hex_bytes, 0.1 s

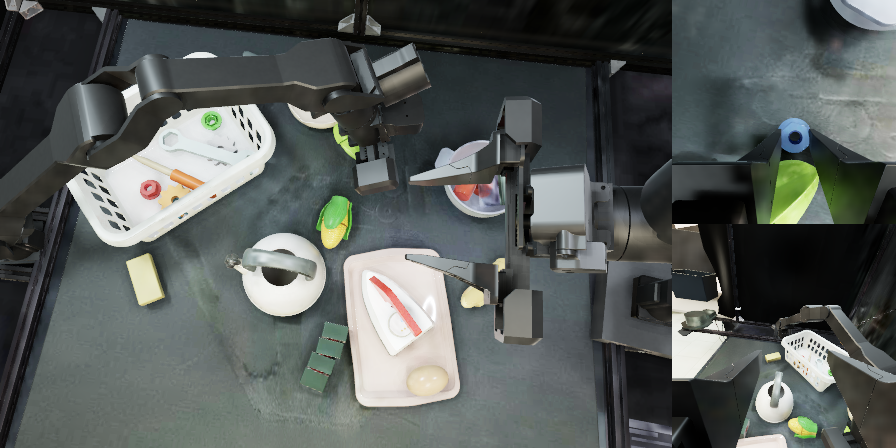R 77 369 107, -97 22 9, 6 -12 99, 60. L 85 693 318, 36 93 4, 10 0 -99, 22. Camera 712, 2 96 27, 100 -2 0

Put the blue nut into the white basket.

8008008008008008004D18157FF7D5800800800F63
